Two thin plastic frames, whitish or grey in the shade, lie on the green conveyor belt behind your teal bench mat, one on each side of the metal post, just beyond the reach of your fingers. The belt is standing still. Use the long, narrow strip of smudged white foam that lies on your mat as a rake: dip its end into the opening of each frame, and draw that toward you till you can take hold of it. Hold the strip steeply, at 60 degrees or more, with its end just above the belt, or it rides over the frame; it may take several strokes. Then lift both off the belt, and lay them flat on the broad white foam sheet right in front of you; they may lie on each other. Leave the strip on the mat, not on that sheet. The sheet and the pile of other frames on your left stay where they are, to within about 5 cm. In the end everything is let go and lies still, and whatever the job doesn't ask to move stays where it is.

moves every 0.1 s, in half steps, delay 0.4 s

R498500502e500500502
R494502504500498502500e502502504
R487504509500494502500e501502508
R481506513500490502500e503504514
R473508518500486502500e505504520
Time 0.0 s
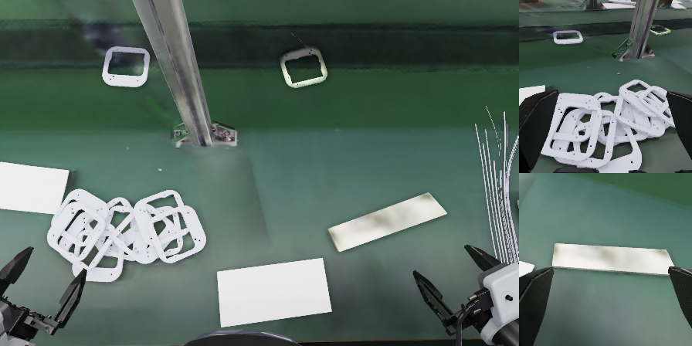C574 R567644259466558574592502540082e568641196 L431647258537522590593493463082e447656195

R466510522498482504500e506506524
R460510525498480504500e508504529
R454512527498476502500e508504533
R446514526496474502500e505506536
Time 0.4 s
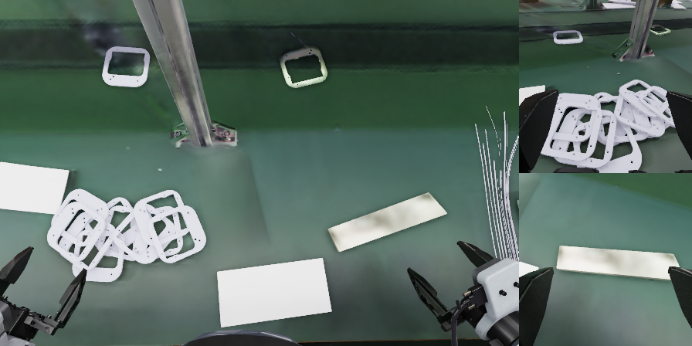C574 R564645260462558573590504543082e568642197 L431647258537522590593493463082e447656195

R440514526496470502500e505506542
R436514526496468500500e507504545
R432516523496466498500e505502546
R428516521496464496500e504500550
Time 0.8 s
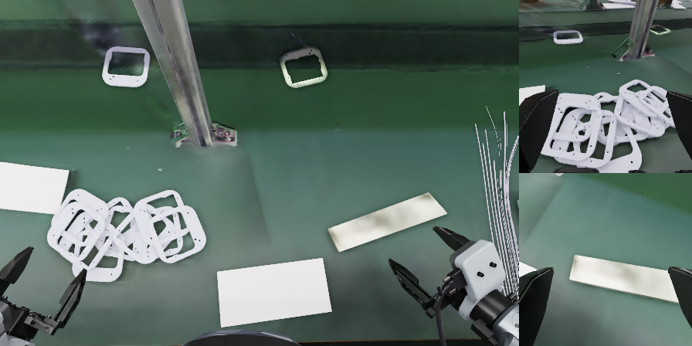C574 R555646266450556566582507557082e569643203 L431647258537522590593493463082e447656195

R425516517494462494500e504498552
R425518511495460490500e502494554
R425520505495460488500e500492554
R426522501495460484500e498490554
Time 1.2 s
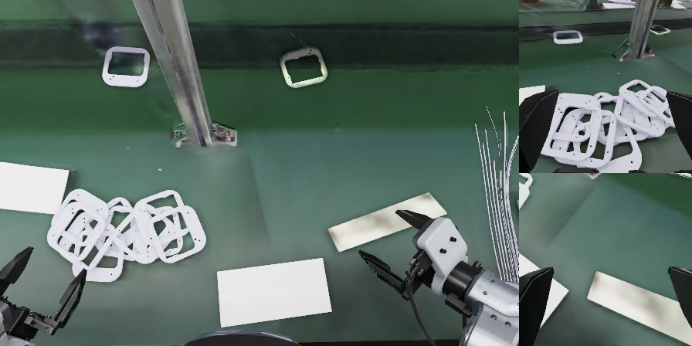C574 R543649270437557553569509572082e570644212 L431647258537522590593493463082e447656195

R430524497497458480500e498486558
R434526493496458478500e498482556
R443530488498460476500e496480554
R449532486498460472500e494476554
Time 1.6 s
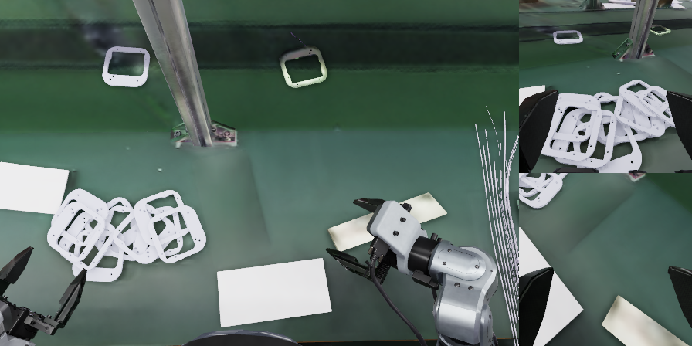C574 R529651272430562535549507587082e570643222 L431647258537522590593493463082e447656195

R459534483500462468500e492474552
R469536484500464466500e492470552
R479540483501466464500e493468546
R489540485503468462500e491466543
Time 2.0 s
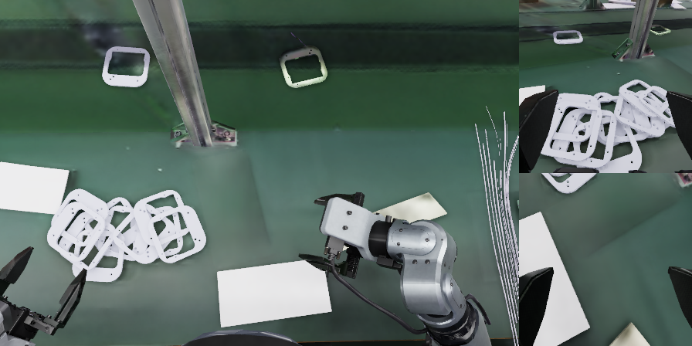C574 R519655270432571518530504595082e569640230 L431647258537522590593493463082e447656195

R501540488505470460500e491464541
R511538493505472460500e491464537
R522536498507476458500e492462533
R530534500509478459500e492462532
